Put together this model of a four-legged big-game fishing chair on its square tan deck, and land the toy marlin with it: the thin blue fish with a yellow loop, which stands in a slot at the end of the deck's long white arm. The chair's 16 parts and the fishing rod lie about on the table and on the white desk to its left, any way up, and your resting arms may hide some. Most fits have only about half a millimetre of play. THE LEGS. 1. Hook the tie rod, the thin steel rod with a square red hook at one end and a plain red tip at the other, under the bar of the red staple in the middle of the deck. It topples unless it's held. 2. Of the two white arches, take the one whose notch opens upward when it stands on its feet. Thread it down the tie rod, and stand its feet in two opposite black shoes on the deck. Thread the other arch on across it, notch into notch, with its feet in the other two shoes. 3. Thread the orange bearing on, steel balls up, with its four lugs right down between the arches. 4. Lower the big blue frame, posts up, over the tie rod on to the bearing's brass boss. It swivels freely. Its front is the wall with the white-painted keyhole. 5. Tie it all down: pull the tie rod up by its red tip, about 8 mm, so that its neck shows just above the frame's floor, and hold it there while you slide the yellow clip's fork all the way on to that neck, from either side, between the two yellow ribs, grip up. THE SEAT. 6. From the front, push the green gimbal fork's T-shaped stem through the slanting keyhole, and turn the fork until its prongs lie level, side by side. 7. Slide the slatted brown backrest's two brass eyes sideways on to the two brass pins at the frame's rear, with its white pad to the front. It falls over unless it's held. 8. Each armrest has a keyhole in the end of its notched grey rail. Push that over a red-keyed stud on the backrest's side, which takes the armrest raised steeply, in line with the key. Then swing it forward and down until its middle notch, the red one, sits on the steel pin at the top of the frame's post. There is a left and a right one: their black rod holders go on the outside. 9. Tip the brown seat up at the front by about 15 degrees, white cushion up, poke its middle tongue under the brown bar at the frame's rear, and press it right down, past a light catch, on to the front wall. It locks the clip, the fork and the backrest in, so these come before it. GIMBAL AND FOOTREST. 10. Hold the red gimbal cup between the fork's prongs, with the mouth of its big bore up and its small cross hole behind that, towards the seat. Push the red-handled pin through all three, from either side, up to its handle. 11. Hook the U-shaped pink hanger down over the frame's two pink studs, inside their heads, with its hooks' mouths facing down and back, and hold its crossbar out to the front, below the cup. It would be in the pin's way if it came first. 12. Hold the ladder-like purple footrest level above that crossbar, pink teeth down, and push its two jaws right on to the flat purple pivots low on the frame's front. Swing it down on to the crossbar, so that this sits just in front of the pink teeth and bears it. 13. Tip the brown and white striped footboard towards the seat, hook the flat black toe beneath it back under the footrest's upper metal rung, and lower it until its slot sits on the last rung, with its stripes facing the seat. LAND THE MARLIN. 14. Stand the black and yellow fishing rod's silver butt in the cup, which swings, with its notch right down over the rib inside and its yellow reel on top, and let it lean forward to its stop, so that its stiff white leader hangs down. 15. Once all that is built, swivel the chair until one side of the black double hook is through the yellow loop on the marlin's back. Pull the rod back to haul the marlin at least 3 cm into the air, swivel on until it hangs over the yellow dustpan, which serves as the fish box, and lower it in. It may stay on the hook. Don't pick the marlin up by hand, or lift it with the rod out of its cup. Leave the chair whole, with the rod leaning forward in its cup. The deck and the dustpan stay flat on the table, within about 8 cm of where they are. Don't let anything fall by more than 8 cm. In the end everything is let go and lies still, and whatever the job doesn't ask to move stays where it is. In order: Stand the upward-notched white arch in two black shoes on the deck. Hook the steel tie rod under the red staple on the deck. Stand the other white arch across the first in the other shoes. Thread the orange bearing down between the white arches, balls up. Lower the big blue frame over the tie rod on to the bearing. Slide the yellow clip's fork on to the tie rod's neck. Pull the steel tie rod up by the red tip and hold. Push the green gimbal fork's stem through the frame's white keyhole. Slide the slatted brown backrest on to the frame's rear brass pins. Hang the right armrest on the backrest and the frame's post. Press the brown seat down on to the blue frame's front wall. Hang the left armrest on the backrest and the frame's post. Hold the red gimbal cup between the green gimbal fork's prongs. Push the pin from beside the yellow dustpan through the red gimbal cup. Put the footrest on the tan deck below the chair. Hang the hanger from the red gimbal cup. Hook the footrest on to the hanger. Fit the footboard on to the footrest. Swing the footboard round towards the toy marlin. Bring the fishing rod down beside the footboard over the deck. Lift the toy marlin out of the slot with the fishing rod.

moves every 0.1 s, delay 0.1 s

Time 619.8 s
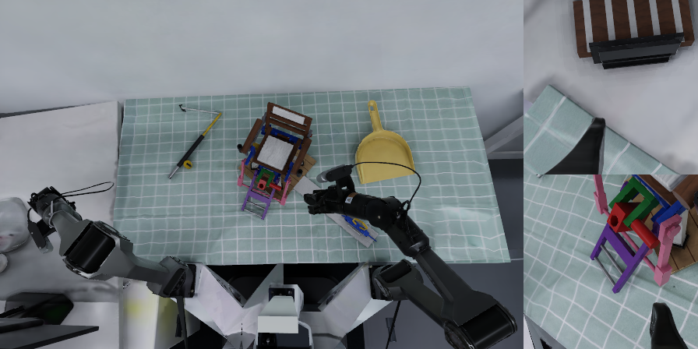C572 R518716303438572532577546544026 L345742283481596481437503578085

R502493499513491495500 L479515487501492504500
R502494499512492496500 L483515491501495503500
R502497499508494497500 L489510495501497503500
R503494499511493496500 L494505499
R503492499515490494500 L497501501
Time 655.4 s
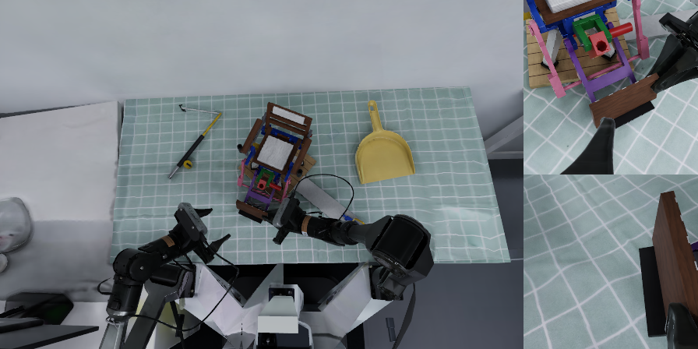C572 R486746296417549528541520589010 L460707284561564546559500419075

R500501501
R501503502
R501504502
R501505502
R501503503502500499492
R502500505
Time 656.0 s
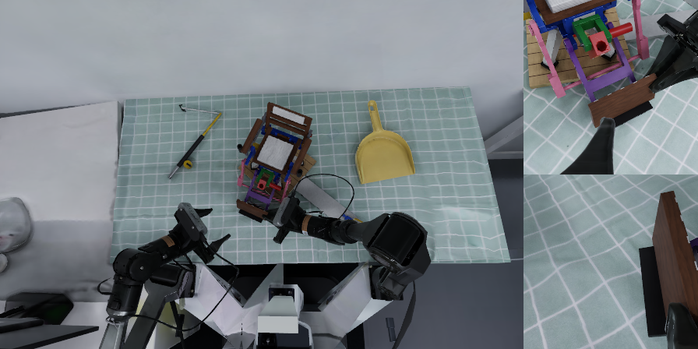C572 R486748296417548528541520589010 L460707284561564546559500419075

R503498505504500498492
R503498505505501498492
R502498505504501498492
R502498504502502499492
R502498504
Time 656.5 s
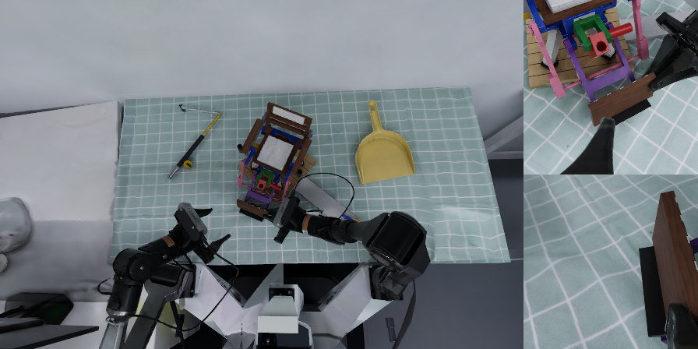C572 R486748297417549528540515591010 L460707284561564546559500419075

R502498504
R502498503
R502499502
hold
hold
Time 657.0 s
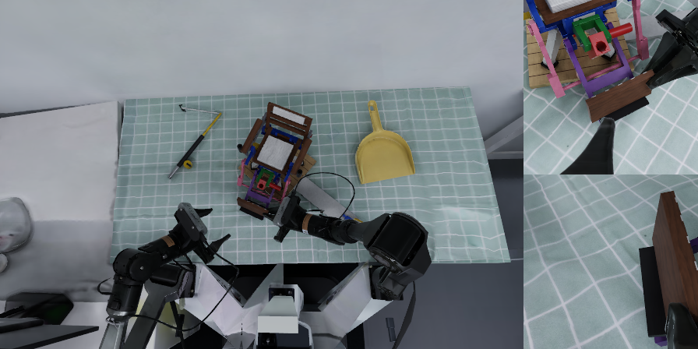C572 R486747298418548530541515590010 L460707284561564546559500419075

hold
R500501499503500498492
R499501499506500497492
R499502499508501496492
R499501499509501496492
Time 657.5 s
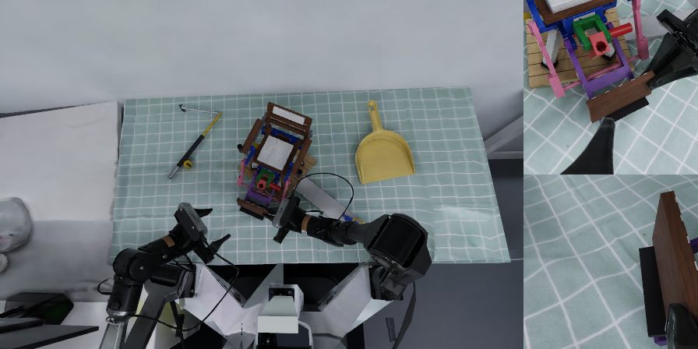C572 R486747297419549533542509590010 L460707284561564546559500419075

R499501499509501496492
R500502499509501496492
R500502499508501496492
R500502499508501497492
R500502498510501496492
